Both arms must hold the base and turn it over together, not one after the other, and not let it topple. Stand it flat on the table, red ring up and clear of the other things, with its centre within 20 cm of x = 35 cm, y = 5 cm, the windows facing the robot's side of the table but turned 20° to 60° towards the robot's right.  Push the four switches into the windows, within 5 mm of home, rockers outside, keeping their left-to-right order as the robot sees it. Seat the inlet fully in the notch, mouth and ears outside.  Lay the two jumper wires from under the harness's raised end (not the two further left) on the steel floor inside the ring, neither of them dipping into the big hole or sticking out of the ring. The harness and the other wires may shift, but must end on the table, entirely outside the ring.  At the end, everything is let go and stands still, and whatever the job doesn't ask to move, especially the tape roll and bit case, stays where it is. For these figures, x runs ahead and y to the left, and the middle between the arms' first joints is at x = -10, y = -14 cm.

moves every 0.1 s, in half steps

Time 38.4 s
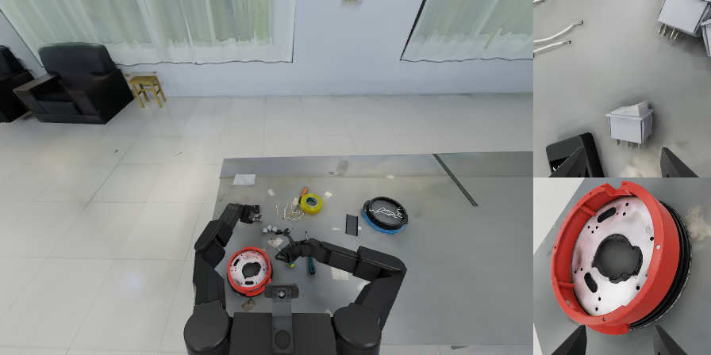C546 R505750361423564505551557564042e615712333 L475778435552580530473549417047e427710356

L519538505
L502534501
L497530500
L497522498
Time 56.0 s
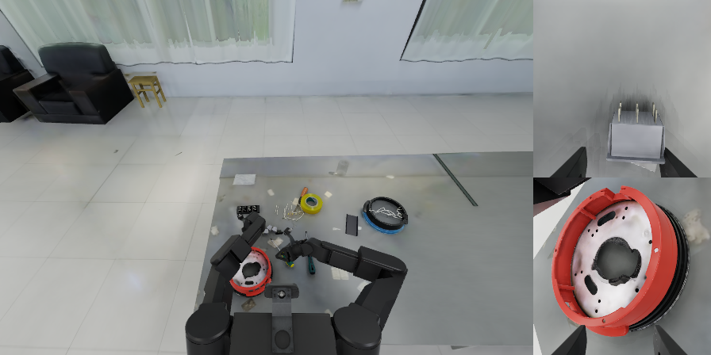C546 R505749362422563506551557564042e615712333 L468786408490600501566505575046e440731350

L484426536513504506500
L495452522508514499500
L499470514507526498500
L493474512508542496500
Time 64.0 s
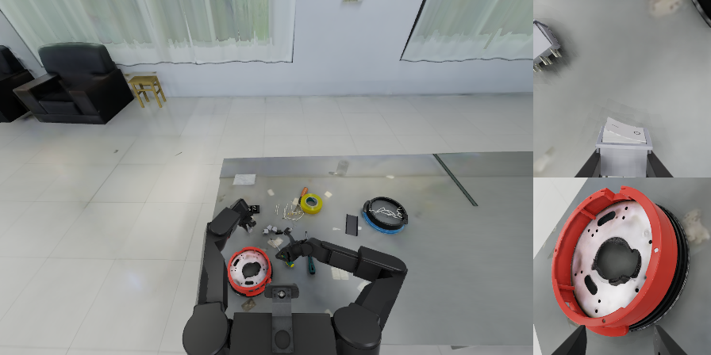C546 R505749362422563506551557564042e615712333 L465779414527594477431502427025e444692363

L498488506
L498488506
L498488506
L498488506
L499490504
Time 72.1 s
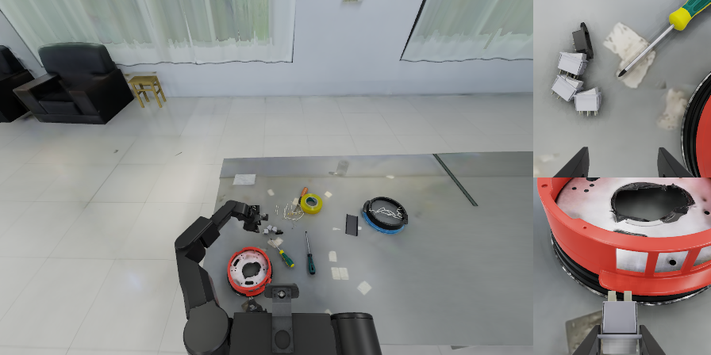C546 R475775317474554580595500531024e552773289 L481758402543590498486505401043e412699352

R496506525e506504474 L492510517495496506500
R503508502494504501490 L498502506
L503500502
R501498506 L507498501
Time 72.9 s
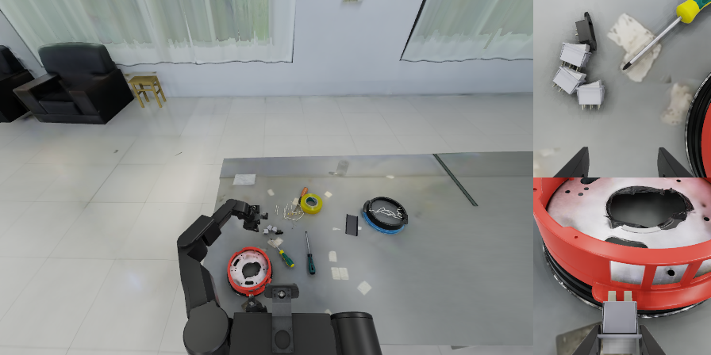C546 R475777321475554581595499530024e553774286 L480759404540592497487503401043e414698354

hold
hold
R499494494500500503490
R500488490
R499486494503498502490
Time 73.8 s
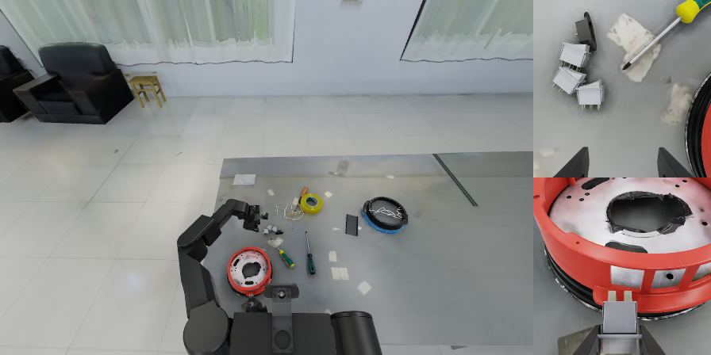C546 R474775321475553581595499530024e553774282 L480759404540592497487503401043e414698354

R499494504
R499494502
R499494502
R499494502
R499494502
R499494502
R500496503
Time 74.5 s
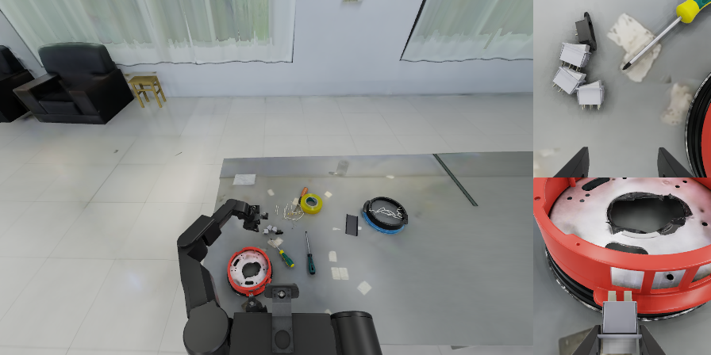C546 R474775321474553581595500530024e553774283 L480759405540592497487502401043e414698354

hold
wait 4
R499498507
R500496513
R499494514
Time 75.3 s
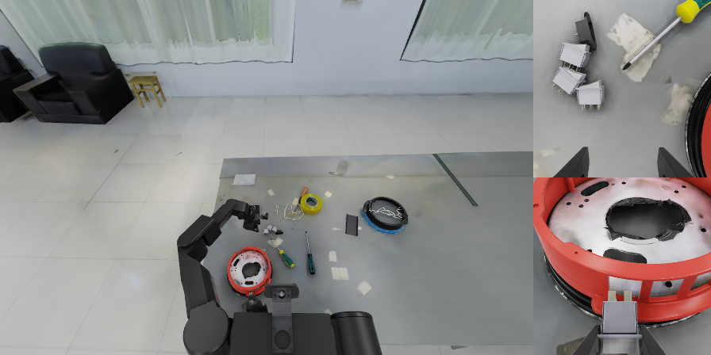C546 R474774323474552582595500530024e553774284 L480759404540592497487502401043e414698354

R497496513
R496498512
R497498513
R499500514
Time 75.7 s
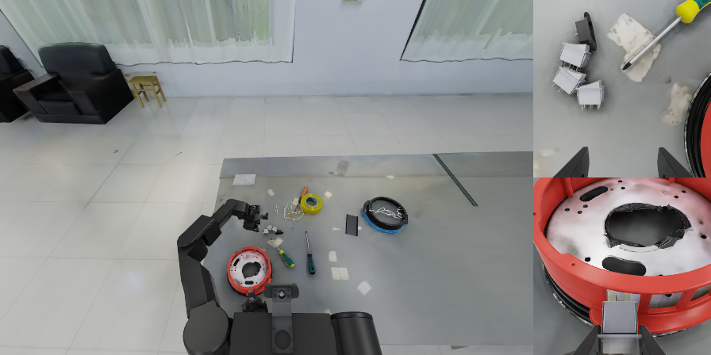C546 R474774325474552581595500530024e553774286 L480759404540592497487502401043e414698354

R498500509
R501500506e501502493
Re502502488
hold
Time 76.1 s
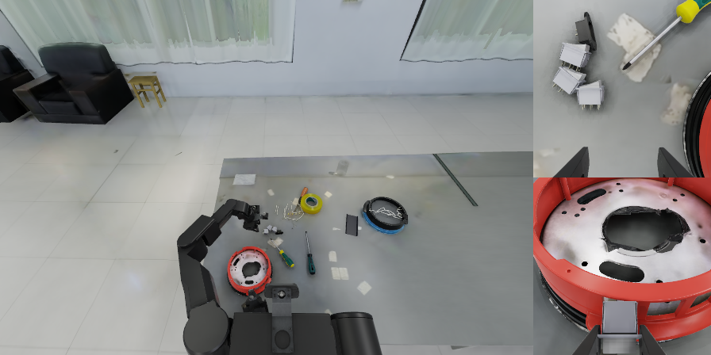C546 R474774326474552582595499530024e553774286 L480759404540592497487502401043e414698354

R498502496
R498500496
R498500496
hold
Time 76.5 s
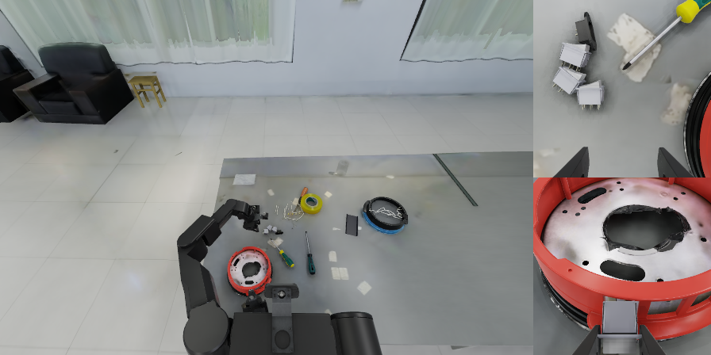C546 R474774326474552581595500530024e553774286 L480759404540592497487502401043e414698354

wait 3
R502504501
R504508501
R504510501
R506512502
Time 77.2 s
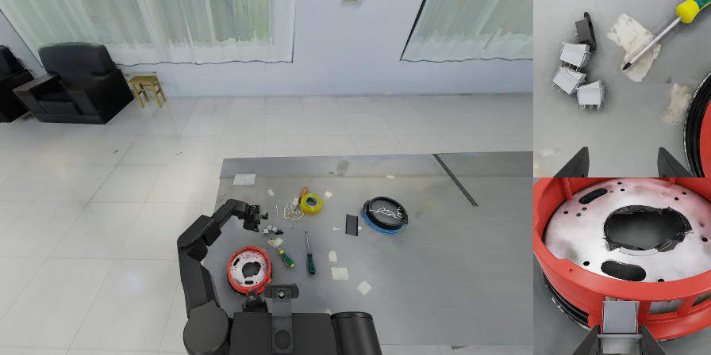C546 R474774326474552581595501530024e552774286 L480759404540592497487502401043e414698354

R505510504497502498490
R503510505493504497490
R500504510490508497490
R498498512491512498490
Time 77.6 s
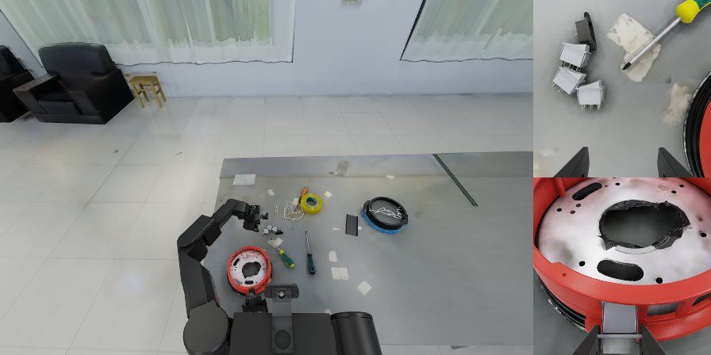C546 R474774327477557579596502526024e550774284 L480759404540592497487502401043e414698354

R497498510491514498490
R496502512491514498490e468502457
R496500515493512499490e469502455
R500504510493512499490
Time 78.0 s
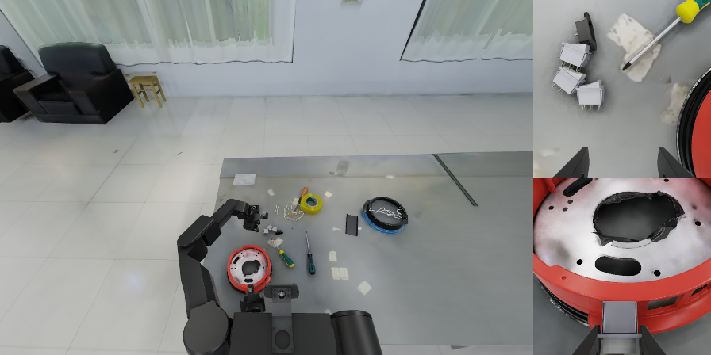C546 R473773328483562577598504518024e545774278 L480759404540592497487502401043e414698354

R500504513498506496490
R500504516
R501504511e497500495
R503504510e499500494
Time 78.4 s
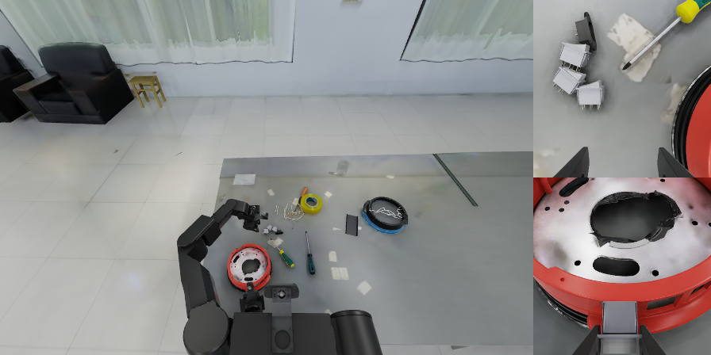C546 R473773330485562577599503517024e543774277 L480759404540592497487502401043e414698354

R502506504
R498506499
R497504500
hold
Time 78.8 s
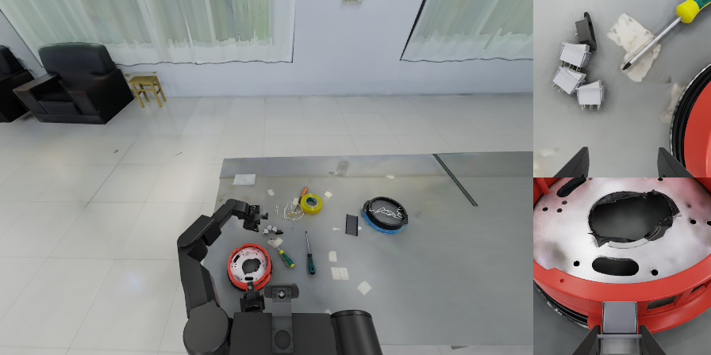C546 R473773331485562577599503516024e543774276 L480759404540592497487502401043e414698354

hold
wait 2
R501506506
R500508510
R500508510
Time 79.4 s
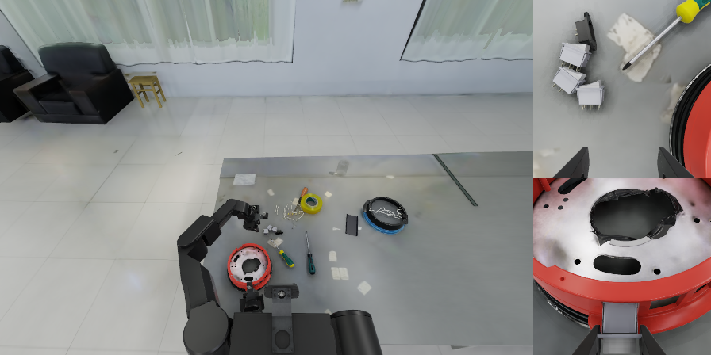C546 R472774331485562577599503517024e543774276 L480759404540592497487502401043e414698354

R500504513
R502502514
R502502514
R500500516e497500500
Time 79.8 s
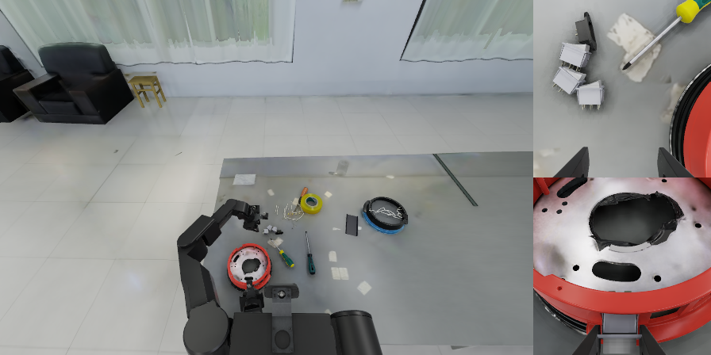C546 R472774333485562577599502517024e543774278 L480759404540592497487502401043e414698354

R500502516e497500500
R504504508
R503502502
R503504502
R503502502
R503504502
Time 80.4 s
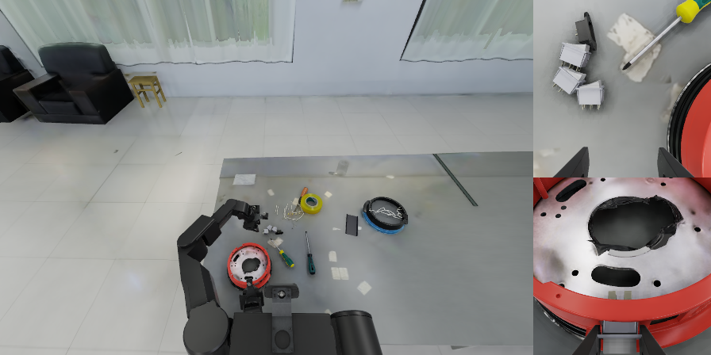C546 R472774334485562577599503517024e542774278 L480759404540592497487502401043e414698354

hold
hold
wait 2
R501502498500502500514 L503522518500500500505
R503502500500502500507 L508546537502500501505
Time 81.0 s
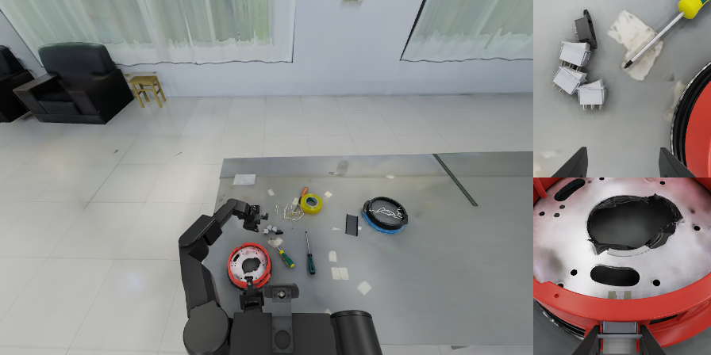C546 R472774335485562577599503516024e542774278 L480761405540592497485503401045e415698354

R500500500500500500506 L513554548
R500496500 L510560536495494496500
R500496500 L500562528494492498500
R500494500 L495552519496494499500
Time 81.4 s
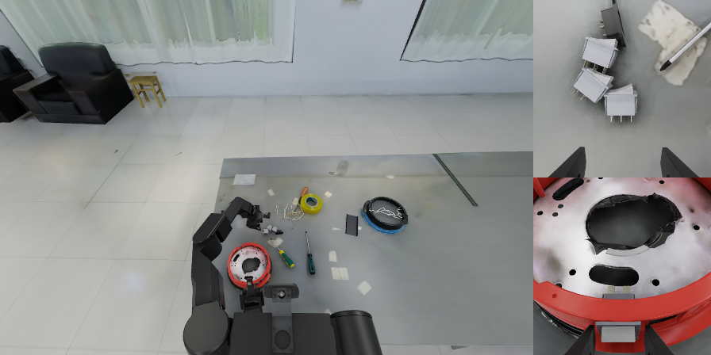C546 R472775335486562577599502516031e542774278 L483771414541591498486504401047e428701359

R501494493 L497540510
R501492486 L496534505
R502492478 L494524501
R501494473 L497514498
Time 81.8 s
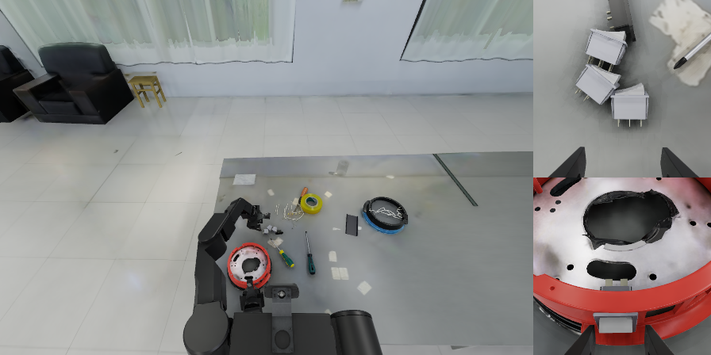C546 R473775333487562577599501515031e542774276 L483775416541591498487504401047e433701360

R502490478 L498508496
R501484483 L498508496
R502486488e501500496 L498508496e502494501
R499484489e500500490 L498508496e503494502
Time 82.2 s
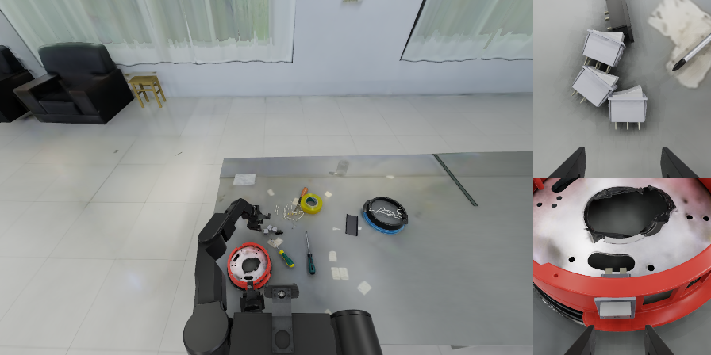C546 R473774331487563577599502515031e542774274 L483776415541591498487503401047e433701360

R499482489 L493506499
R500484490e500500503 L496496505e499494502
R501480493 L502494504
R498478493 L500494503
